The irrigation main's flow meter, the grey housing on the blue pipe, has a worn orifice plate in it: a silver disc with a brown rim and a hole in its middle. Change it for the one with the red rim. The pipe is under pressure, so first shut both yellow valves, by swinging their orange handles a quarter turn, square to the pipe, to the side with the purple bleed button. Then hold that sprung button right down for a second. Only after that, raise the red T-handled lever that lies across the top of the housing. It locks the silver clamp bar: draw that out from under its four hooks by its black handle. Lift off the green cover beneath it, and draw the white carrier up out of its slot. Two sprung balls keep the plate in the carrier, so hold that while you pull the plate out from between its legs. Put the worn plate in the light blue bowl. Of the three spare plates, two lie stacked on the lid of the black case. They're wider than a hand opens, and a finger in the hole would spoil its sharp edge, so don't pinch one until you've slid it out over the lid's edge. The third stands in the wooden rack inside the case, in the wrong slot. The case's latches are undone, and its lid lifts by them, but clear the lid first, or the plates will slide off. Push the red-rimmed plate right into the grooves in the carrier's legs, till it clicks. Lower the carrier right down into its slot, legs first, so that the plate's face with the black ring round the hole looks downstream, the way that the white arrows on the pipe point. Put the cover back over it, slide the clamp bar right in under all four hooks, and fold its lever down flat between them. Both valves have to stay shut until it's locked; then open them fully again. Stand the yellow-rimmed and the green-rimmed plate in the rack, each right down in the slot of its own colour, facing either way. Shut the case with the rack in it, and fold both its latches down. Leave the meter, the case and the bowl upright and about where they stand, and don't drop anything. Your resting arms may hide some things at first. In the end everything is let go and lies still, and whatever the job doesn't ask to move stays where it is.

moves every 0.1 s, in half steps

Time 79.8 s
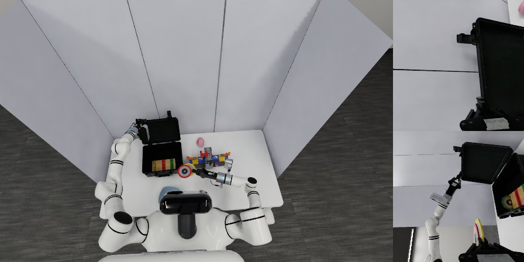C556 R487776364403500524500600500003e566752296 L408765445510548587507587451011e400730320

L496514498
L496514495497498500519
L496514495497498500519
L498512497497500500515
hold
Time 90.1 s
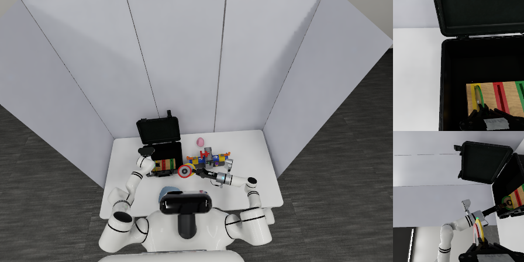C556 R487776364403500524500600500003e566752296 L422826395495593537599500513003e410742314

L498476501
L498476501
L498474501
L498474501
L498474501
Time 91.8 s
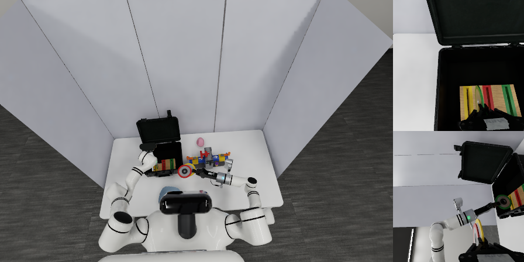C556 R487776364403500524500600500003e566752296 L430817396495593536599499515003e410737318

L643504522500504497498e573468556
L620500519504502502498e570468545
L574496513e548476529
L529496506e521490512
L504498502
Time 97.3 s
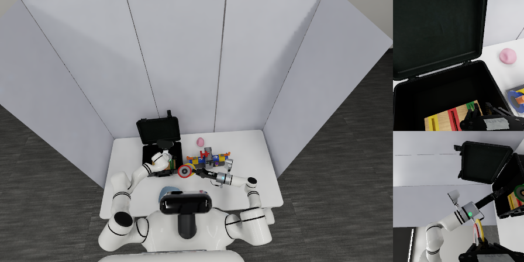C556 R487776364403500524500600500003e566752296 L452812407506585552599502485019e411730325

L501492542524536505500e475506486
L498492538526538508500e471506484
L499490533527538510500e471506481
L503486528528542512500e470506480
L503482520532544514500e469506478
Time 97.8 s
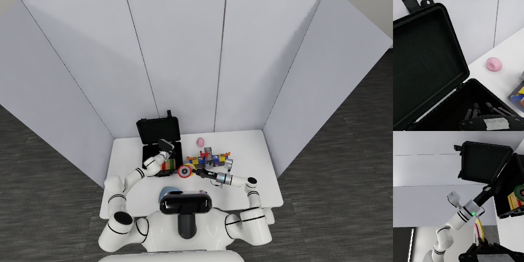C556 R487776364403500524500600500003e566752296 L453808416522571566585519451019e404732321

L505480514533542515500e467506475
L508478504535544517500e468504474
L512474493536546516500e467504472
L510476483536546516500e466502470
L512474472537544517500e468502469
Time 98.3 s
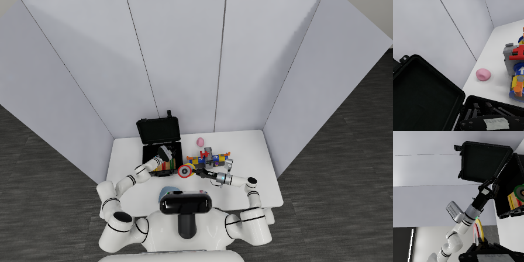C556 R487776364403500524500600500003e566752296 L456802414543553574554551433019e395733314

L512472462539542516500e469504468
L515472449538542514500e469500468
L515470442539540513500e470498470
L513468433541540515500e472498468
L511470427537536510500e474498467
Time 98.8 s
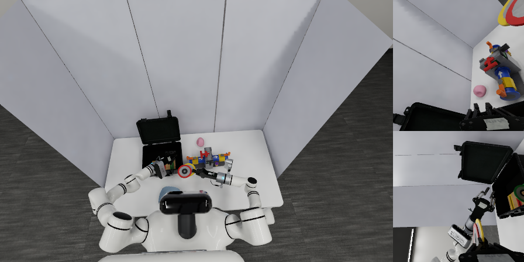C556 R487776364403500524500600500003e566752296 L461794400564533569520580443019e388733306

L512468422537534510500e476498468
L510468416538532507500e476498468
L509466414536530506500e480496470
L505468415534526505500e482496471
L501466417532524504500e483496473
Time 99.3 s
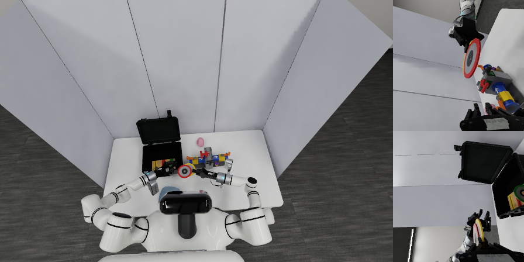C556 R487776364403500524500600500003e566752296 L463785378580516558501596471019e383732298

L501466420530522500500e487496475
L500468426527518500500e488496477
L498472432523516498500e489496478
L495474439520514497500e491496482
L495478449517510500500e492496486
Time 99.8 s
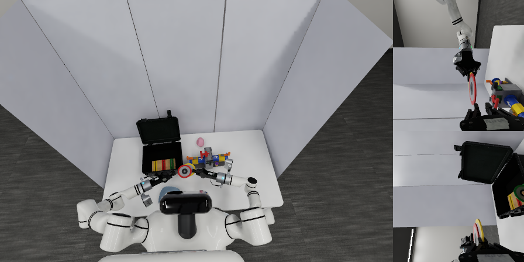C556 R487776364403500524500600500003e566752296 L463777361588504547499600494019e380731293

L495482459513508498500e493496488
L498486470509506498500e497498492
L500494483504504499500e496498495
L500498493e499500498
hold
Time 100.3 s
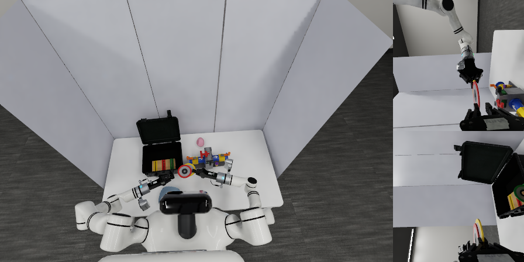C556 R487776364403500524500600500003e566752296 L463774356590500544500600499019e379730291

hold
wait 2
L508500504
L516500508
L520500510
L522500509
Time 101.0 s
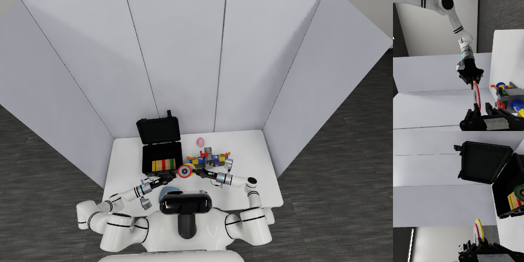C556 R487776364403500524500600500003e566752296 L466775357590500544500600499019e380731292

L520500510e504496522
L521498512e505496524
L521498512
L519500509
L514500505
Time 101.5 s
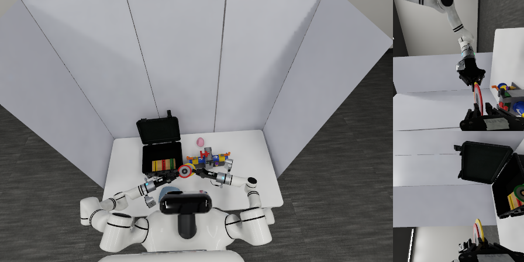C556 R487776364403500524500600500003e566752296 L470775359590500544500600499019e381731296

L512498506
L513498508
L508498504
hold
L501500502501498502480
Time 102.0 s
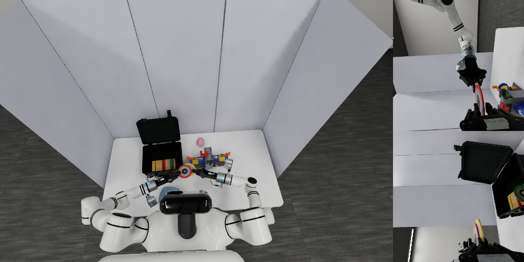C556 R487776364403500524500600500003e566752296 L472775360590500544500600500014e382732296

L501500502501498502480
L498500501500500500491
hold
hold
hold
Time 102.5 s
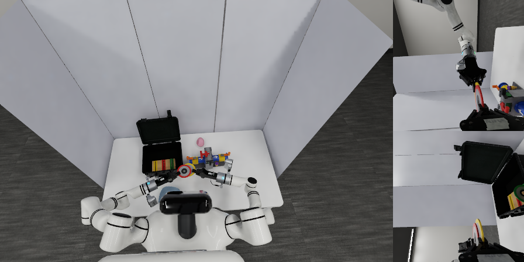C556 R487776364403500524500600500003e566752296 L472775360590500544500600500003e381732296

L499492498
L495484496
L493480498
L492480499
L492478499
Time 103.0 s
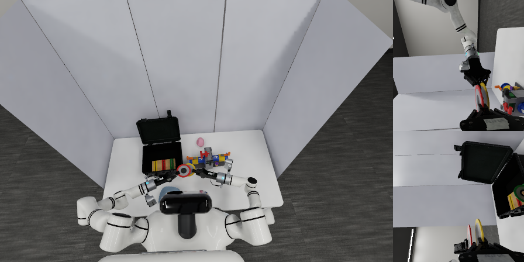C556 R487776364403500524500600500003e566752296 L471770359590500544500600500003e379729295

L492478499
L494488499
L496498501
hold
hold
L498500504494498499498e496498495
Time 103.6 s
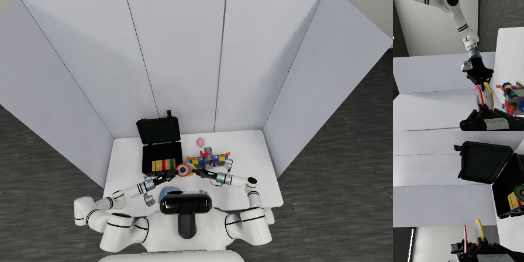C556 R487776364403500524500600500003e566752296 L470768359590500544500600499003e377726294

L495502511483494500498e490494483
L492502516472488503498e481486467
L483500520466482505498e476478458
L477498522466478505498e477476455
L474494519472480506498e482478461
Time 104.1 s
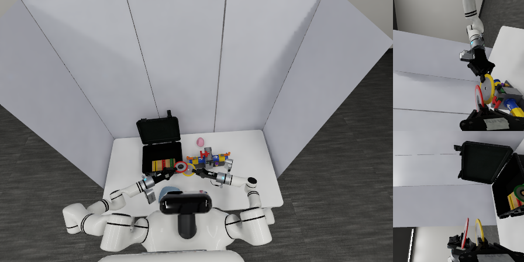C556 R487776364403500524500600500003e566752296 L467767364583515554500596473003e373723287

L481496511482488503498e488486474
L489500505494494502498e495494489
hold
hold
hold
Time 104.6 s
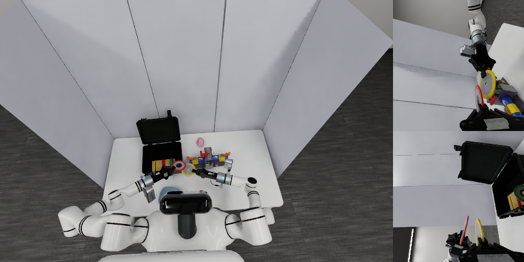C556 R487776364403500524500600500003e566752296 L465767365580518556500595469003e372721284

hold
L498502504e500500503
L494510519493494500498e503502508
L488522538484488499498e505506514
L483530555479482498498e509510523
L476538569475476496498e512514531
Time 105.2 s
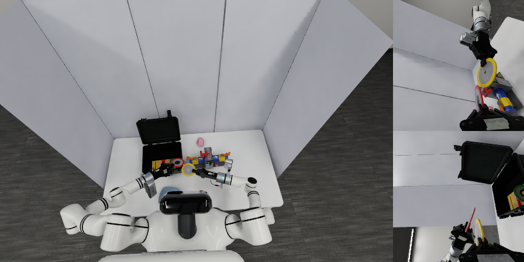C556 R487776364403500524500600500003e566752296 L462773374574525562505590456003e373723287

L470546581469472495498e516516535
L465550590464466492498e521518542
L461552593463460490498e523518545
L459556590458456486498e528516549
L457558586455452483498e531516552
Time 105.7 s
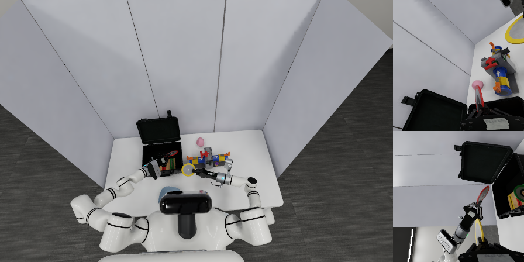C556 R487776364403500524500600500003e566752296 L451787396553544572534567434003e379726298

L455556578455448483498e535516551
L460558564455444479498e539512553
L463556552457444482498e542508554
L467554536457444482498e545508551
L474552519457440479498e545506549
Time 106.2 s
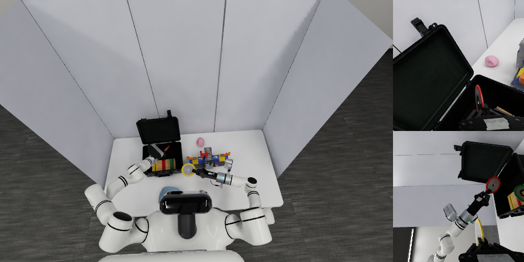C556 R487776364403500524500600500003e566752296 L439803410525567570578529445003e389729311

L480550503460442480498e547502547
L487544489463444483498e546500543
L490538480465446486498e547498540
L500532470469450488498e546498536
L501526464471454491498e542498531
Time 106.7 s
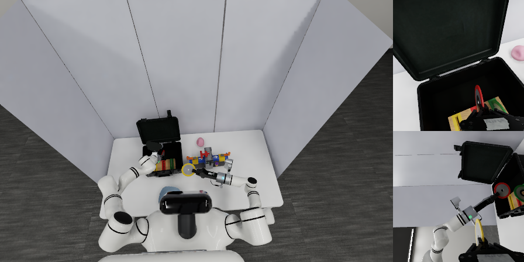C556 R487776364403500524500600500003e566752296 L435813405504585552599503487003e400729321

L503520460474460495498e539496526
L506514464478466494498e533496521
L508510467482474496498e526498515
L505508474487480499498e521498512
L505504484493488500498e513498508
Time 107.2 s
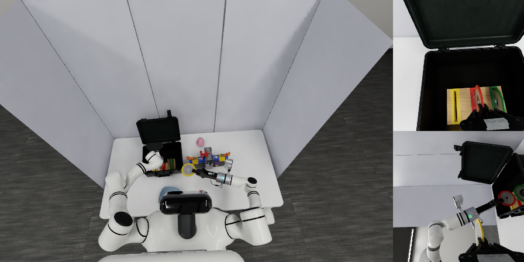C556 R487776364403500524500600500003e566752296 L436816397495592538599500513003e407728325

L504502495e504500502
hold
hold
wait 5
L500508500
L501518502
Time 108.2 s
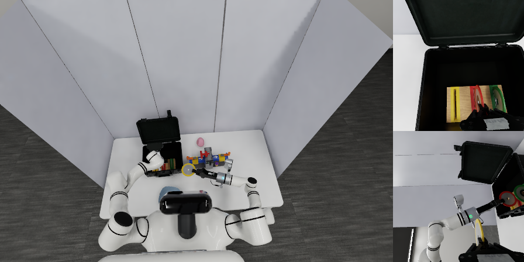C556 R487776364403500524500600500003e566752296 L436818397494593537599500515003e408728326

L503518500
L502514499
L500512500
L499512498
L500516497
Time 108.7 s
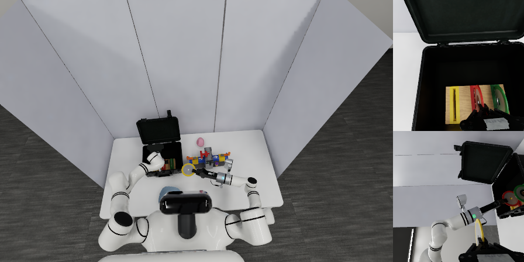C556 R487776364403500524500600500003e566752296 L436821397494593537599500515003e410730325

L500520500
L502522499
L502522499
L502518499
L500516500
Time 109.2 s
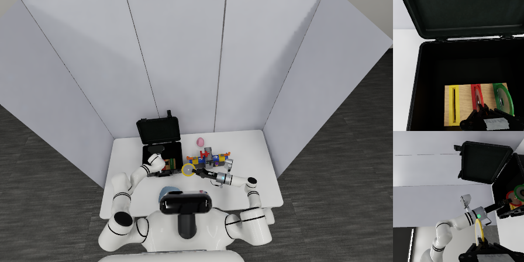C556 R487776364403500524500600500003e566752296 L436826397494593537599500515003e412731325

L500510500
L502504499
L502502499500502500517
L500502500500502500518
L499500498500500500514
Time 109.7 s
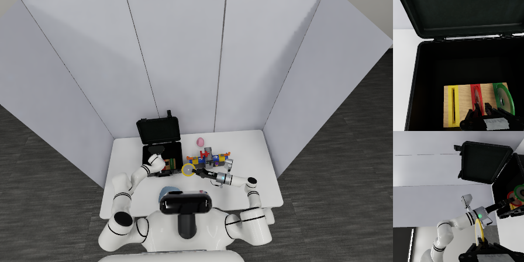C556 R487776364403500524500600500003e566752296 L436827397495593537599500514018e412732325

hold
hold
hold
hold
L500490500
L500480500
